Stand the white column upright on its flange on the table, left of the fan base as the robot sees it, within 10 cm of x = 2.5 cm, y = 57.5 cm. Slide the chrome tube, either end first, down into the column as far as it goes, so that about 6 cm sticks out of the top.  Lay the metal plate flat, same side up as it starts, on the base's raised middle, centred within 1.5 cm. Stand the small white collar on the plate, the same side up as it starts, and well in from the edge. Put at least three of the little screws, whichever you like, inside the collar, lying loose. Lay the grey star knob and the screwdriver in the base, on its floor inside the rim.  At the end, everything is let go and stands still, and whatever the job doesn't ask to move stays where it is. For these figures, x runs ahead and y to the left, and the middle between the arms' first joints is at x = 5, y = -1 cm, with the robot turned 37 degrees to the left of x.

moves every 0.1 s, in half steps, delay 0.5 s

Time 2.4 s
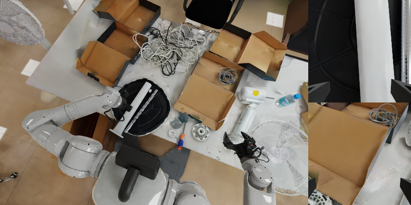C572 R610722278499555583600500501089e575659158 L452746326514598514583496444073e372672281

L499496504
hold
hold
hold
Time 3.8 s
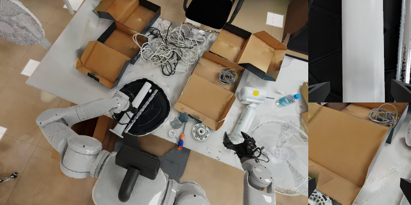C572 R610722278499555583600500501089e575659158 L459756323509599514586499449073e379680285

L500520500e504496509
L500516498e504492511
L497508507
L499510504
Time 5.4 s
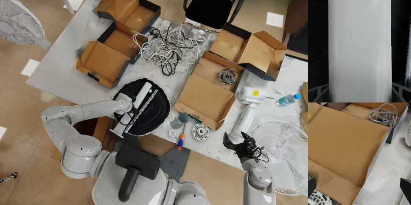C572 R610722278499555583600500501089e575659158 L460765325509599514586500449052e382680289

hold
L498460502
L497420505502500500490
L471404532519500490490
L444412549530502484490
L415428556534500486490
L409434556534500484490
L402440553532502486490
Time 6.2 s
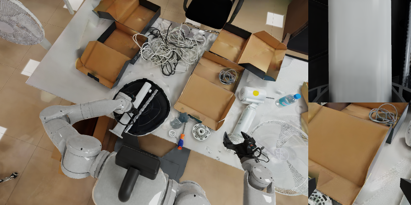C572 R610722278499555583600500501089e575659158 L459758325509599514586500449052e378674287

L402442551532500488490
L410448541532500488490
L420452531532500486490
L425460522532500486490
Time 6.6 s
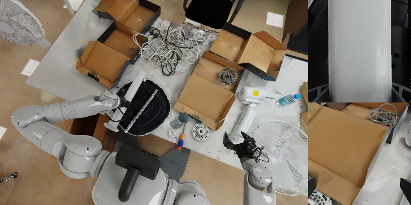C572 R610722278499555583600500501089e575659158 L449741337525590536586497449052e368651279

L428462519534500486490
L435466512531500482490
L439468509531500482490
L441474511532500484490
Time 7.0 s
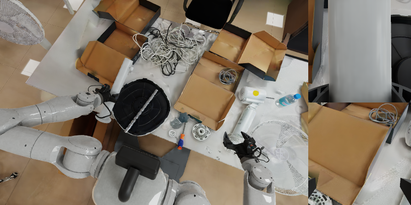C572 R610722278499555583600500501089e575659158 L433728346537573557585498448052e366626269

L447480510531500482490
L453490511531500480490
L457498512531502480490
L462506513533502480490
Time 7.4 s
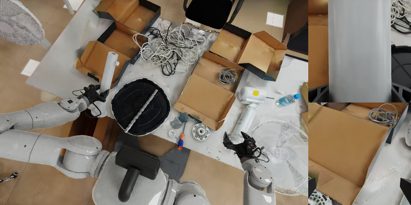C572 R610722278499555583600500501089e575659158 L421719350546550573585499447052e367620265

L462512515533500480490
L467510520533500480490
L471494532542502474490e482670414
L483494532538504477490e490658425
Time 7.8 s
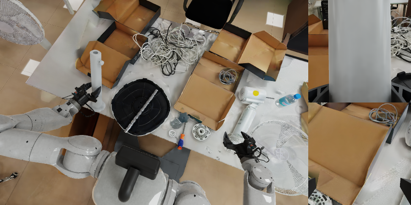C572 R610722278499555583600500501089e575659158 L411715353552524582584500446052e365627265

L495512527534504477490e500666437
L511524526530506476490e512664453
L523530524525506479490e520654466
L527528525521506482490e525638473
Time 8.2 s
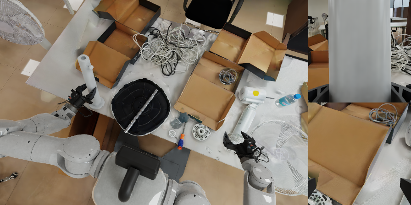C572 R610722278499555583600500501089e575659158 L402717353552509585585501447052e362642261

L525520524516504485490e529612478
L512504520512500490490
L500498512508500497490
L497504505504500499490
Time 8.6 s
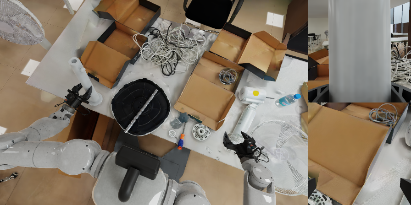C572 R610722278499555583600500501089e575659158 L398719354553495585585502447052e361657253

L496506503504500497490e523548469
L496506503e528558464
L491498506506496497490
L496496503
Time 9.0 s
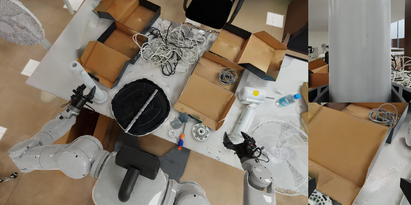C572 R610722278499555583600500501089e575659158 L401723357554486583584500445052e365674248

hold
hold
hold
L502502500
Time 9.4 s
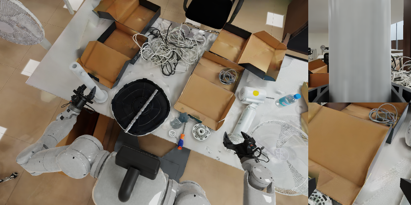C572 R610722278499555583600500501089e575659158 L400724357554484583584500445052e368680245

L500506500
L500510500e519532484
L500508500e524536477
L494502503
L498504502
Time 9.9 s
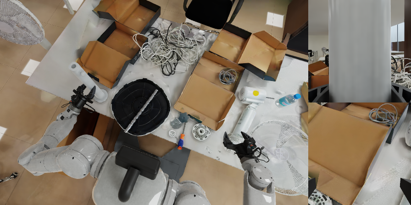C572 R610722278499555583600500501089e575659158 L400724357554483583584500445052e369682244

L500508500
L500510500e520528488
L500514500e524532485
L500500500500500500490
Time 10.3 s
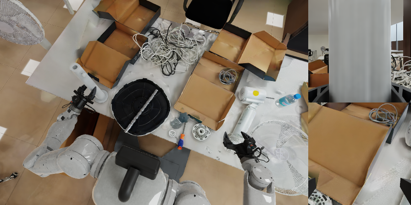C572 R610722278499555583600500501089e575659158 L400726357554483583584500445052e372687242

L500500500500500500490
hold
hold
hold
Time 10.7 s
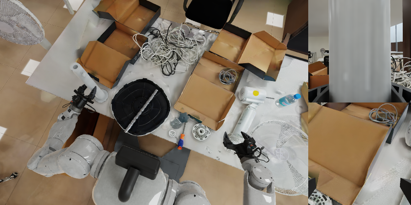C572 R610722278499555583600500501089e575659158 L400726358554482582584501445052e374689242

hold
L500502500500500500529
L500502500500500500529
L500502500500500500523
L500502498500500500505
hold
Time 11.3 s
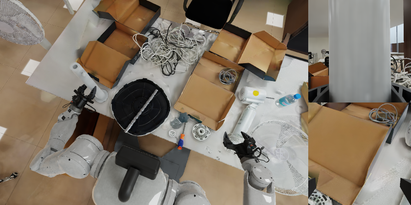C572 R610722278499555583600500501089e575659158 L400726358554482582584501445052e375691241

hold
hold
L485500476
L469500453
